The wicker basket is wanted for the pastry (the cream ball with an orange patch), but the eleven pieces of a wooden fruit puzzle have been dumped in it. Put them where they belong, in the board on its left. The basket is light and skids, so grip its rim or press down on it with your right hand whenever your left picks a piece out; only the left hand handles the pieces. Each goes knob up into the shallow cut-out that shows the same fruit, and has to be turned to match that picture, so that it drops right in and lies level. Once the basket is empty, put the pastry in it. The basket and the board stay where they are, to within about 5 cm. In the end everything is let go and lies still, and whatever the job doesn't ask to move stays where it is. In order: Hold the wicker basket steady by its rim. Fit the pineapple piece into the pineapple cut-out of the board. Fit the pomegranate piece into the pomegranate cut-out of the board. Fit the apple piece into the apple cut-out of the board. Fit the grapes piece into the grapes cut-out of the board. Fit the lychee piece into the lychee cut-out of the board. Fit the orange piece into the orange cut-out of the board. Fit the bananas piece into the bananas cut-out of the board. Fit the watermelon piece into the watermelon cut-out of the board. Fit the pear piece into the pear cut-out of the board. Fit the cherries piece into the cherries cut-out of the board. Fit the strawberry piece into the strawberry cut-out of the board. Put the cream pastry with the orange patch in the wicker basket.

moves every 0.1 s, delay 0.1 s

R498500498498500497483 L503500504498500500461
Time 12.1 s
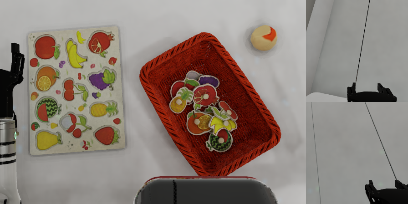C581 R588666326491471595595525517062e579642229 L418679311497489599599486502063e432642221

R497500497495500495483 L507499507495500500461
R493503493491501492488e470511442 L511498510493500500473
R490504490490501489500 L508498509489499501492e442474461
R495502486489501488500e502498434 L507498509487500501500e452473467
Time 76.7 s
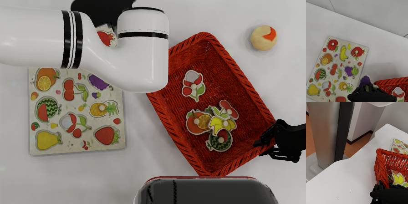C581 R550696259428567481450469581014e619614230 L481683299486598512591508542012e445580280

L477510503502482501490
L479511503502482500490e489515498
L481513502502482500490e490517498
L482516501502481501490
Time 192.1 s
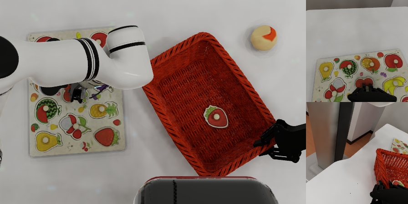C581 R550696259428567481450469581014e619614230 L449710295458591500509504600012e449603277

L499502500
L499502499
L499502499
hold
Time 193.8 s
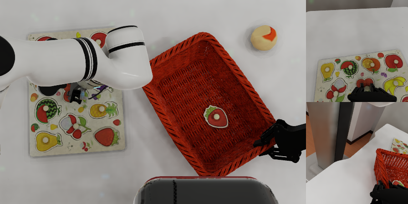C581 R550696259428567481450469581014e619614230 L449707294459591500510505599021e447600277

L512464501500502495500
L518460500500502494500
L530463498500502493500
L537467496500502492500e501486502
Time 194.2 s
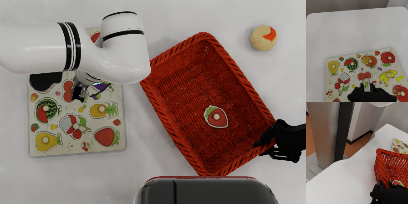C581 R550696259428567481450469581014e619614230 L457693293467594500513505599021e444591279

L539477494499502493500e506495501
L533485494499502495500
L532489493499502495500
L533491493499503495500
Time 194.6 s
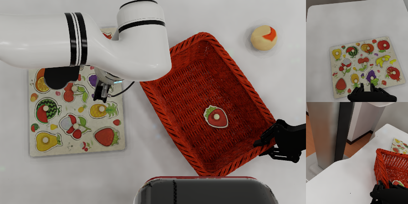C581 R550696259428567481450469581014e619614230 L472686290476597499517505598021e447588280

L535493493499503494500
L535494493500502494500
L535496493500502495500
L537498493499503494500
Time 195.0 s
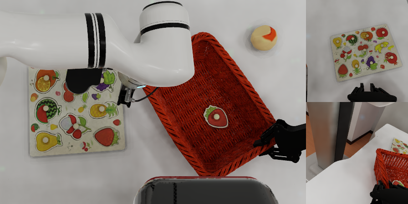C581 R550696259428567481450469581014e619614230 L485684287483599499520504598021e452588280

L536499492499502494500e515509498
L535500492499502495500e516511497
L535503492499503495500
L534503492500503495500
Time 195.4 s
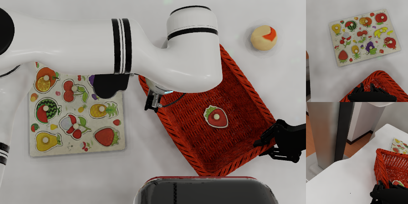C581 R550696259428567481450469581014e619614230 L499684285491600498523504597021e459591279

L535504492500502494500
L537505492500502494500
L535505493500503494500
L535508492500503494500
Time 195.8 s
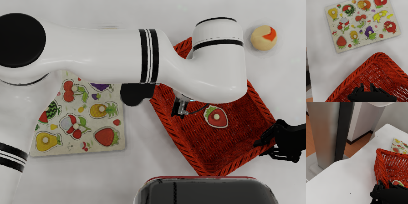C581 R550696259428567481450469581014e619614230 L513686282499600498526502597021e465593278

L533511493500502494500
L531511492499503495500
L520506495499502497500
L515508496500501498500
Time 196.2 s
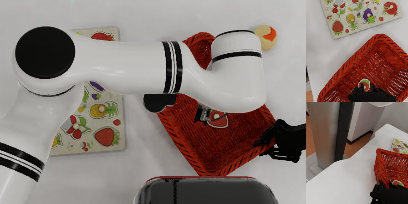C581 R550696259428567481450469581014e619614230 L524690279506600497529501596021e471596275

L512511497500501498500
L511511496
L508509498500501498500
L507507498
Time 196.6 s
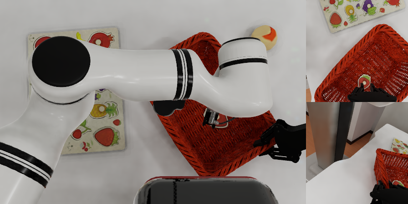C581 R550696259428567481450469581014e619614230 L528694279508600497530500595021e473599274

L505506498
L505506498
L506505499
L506505499500501499500
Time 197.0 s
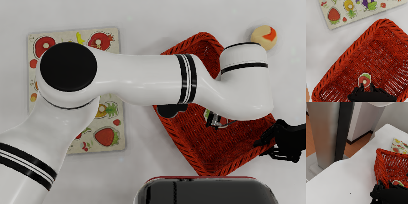C581 R550696259428567481450469581014e619614230 L530697278509600497530500595021e475600273

L505504498e503495501
L502502499e501494501
L503498501
L501498502
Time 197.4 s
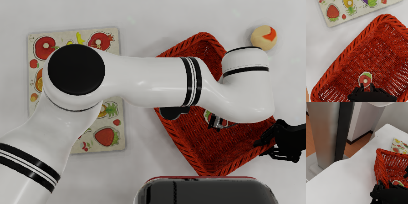C581 R550696259428567481450469581014e619614230 L531698278509600497531500595021e476599272

L501498501
L501498501
L501498500
hold
L501502500500500499500
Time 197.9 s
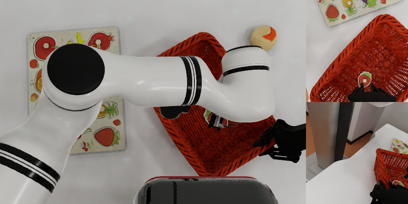C581 R550696259428567481450469581014e619614230 L531698278510599497531500595021e476599272

L501506500
L500508500501500499500
L499508499
L500508498500500498500
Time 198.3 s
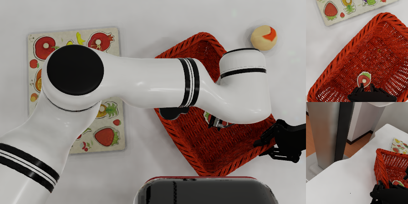C581 R550696259428567481450469581014e619614230 L531700278511599498531498595021e475600272

L500509498
L499506499e500496502
L500505499501500499500e501495501
L502504501
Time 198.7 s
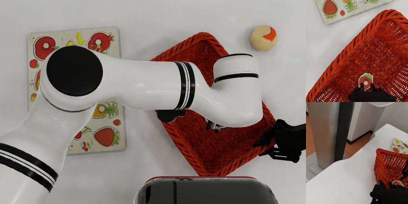C581 R550696259428567481450469581014e619614230 L531703277513599498530498595021e475601272

L501507501
L500508500
L500508498500500499500
L500509498
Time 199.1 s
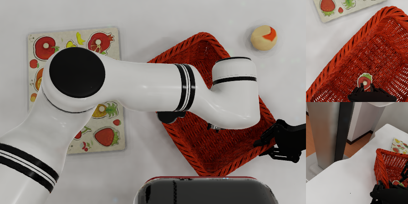C581 R550696259428567481450469581014e619614230 L532705278514599499531496595021e475601272

L500509498
L500508498e504499499
L500507498e504497499
L502505500
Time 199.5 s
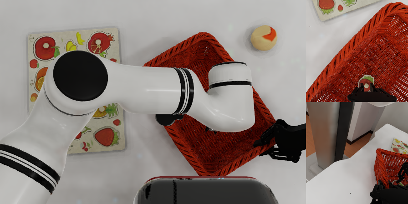C581 R550696259428567481450469581014e619614230 L532708277514599499530496595021e475602272

L501505500
L501505498
L500504498500501500493
L500504499500501500493
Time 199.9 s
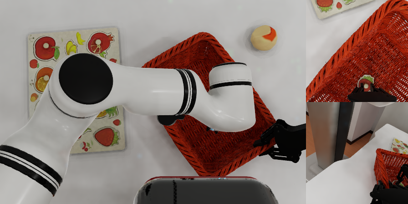C581 R550696259428567481450469581014e619614230 L532709278514599500531496595018e476602271

L500503499500500500489
L500502499500500500491
L499502499500500500492
L499502499500500500495
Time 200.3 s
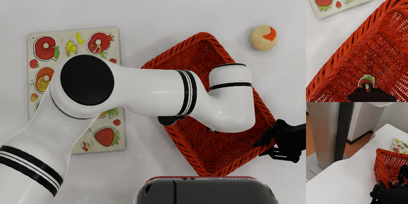C581 R550696259428567481450469581014e619614230 L533710278515599500531496595012e476603271

L499501498500500500495
L499501498
L499501499
hold
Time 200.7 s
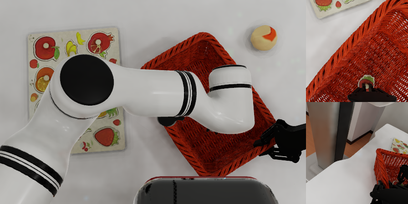C581 R550696259428567481450469581014e619614230 L533710278515599500531495595012e476603271

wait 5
L499499499
L499497499
L499491499
L499485501
L500481502500503500490
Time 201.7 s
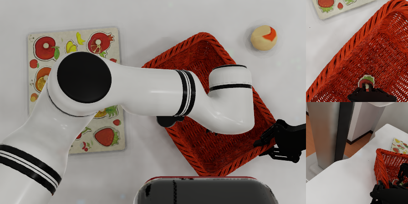C581 R550696259428567481450469581014e619614230 L532707277515599499531496595012e476601272

L499480503501507501490
L497480502502511501490
L495481501502515501490
L492480502502517501490
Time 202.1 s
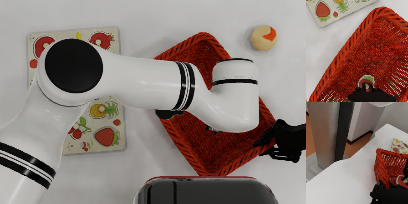C581 R550696259428567481450469581014e619614230 L531700276513599498546496589012e474596274

L490479501502517501490
L488480501501518501490
L487482501501518502490
L485484501502517501490
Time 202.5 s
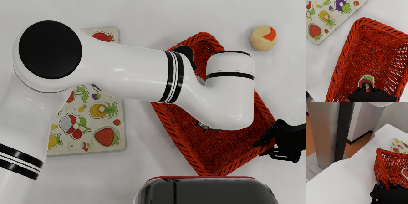C581 R550696259428567481450469581014e619614230 L526692276510599496568495573012e469590277

L484485499502518501490
L481486500501518501490
L480488500501518501490
L479490499501517501490
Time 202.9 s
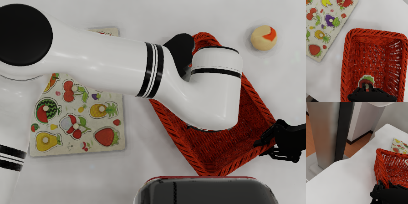C581 R550696259428567481450469581014e619614230 L519687274508600495586495551012e464586279

L479491499501517501490
L478492499501518501490
L478493499501518501490
L477495498500517501490e478500501
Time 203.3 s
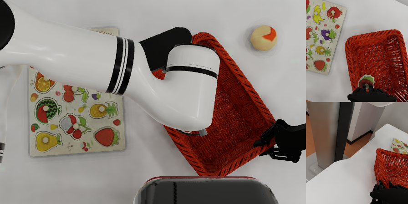C581 R550696259428567481450469581014e619614230 L511684273506600495597496525012e456583280

L477496498500517501490e478502501
L477497499500517501490
L478498499500518500490
L478499498500517500490
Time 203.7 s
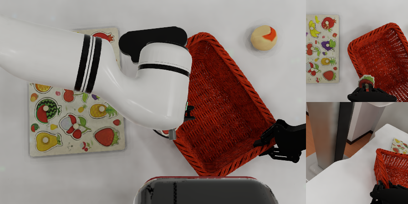C581 R550696259428567481450469581014e619614230 L502682272503600493600497497012e448582280

L477500497500517500490
L478501498499517500490
L478502499499517501490
L478504497499517501490
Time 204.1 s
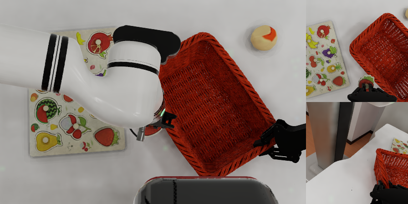C581 R550696259428567481450469581014e619614230 L493683271500600492595497470012e440582280

L479505496499518500490e480506496
L479506497499518500490e479507495
L479507498499517500490
L479509497499517500490
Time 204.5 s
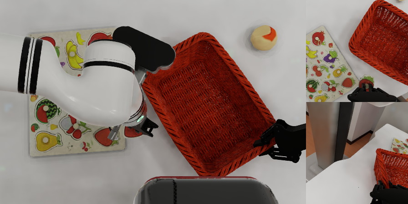C581 R550696259428567481450469581014e619614230 L485685269498600490583497445012e434584278

L480510497499517500490
L481511497499517500490
L482512498498517499490
L484514498498518499490
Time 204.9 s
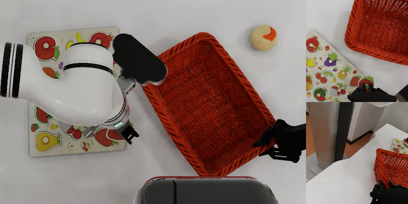C581 R550696259428567481450469581014e619614230 L477690268495599489565495424012e429585277

L484516498498517500490
L487517498498517500490
L489518497498517499490
L492520497498518499490e497517496
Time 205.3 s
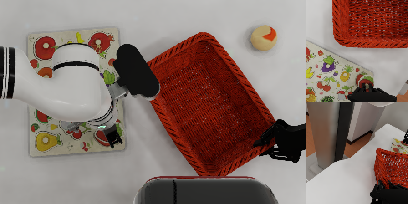C581 R550696259428567481450469581014e619614230 L472697267493599488543492410012e427589275

L493520498498517500490e500517497
L496512497498510500490
L498510498499504500490
L499512499499503499490
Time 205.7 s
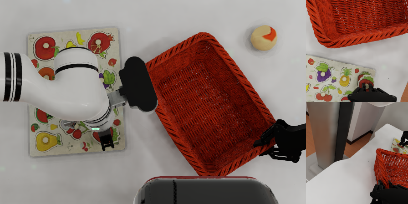C581 R550696259428567481450469581014e619614230 L469703267491599488527491404012e427593275

L499512498499504500490
L500509499
L501508499500502500490
L500507500500502499490
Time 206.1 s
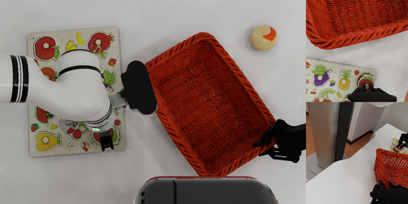C581 R550696259428567481450469581014e619614230 L469707267490599487523490403012e427596274

L499507499500502499490
L499507500500502500490
L500506499
L501503499
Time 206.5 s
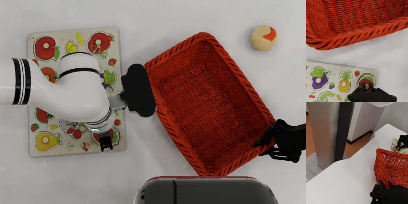C581 R550696259428567481450469581014e619614230 L469709267491599487521490403012e427597274

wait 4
L500501500
hold
L500502500500501500490
hold
hold
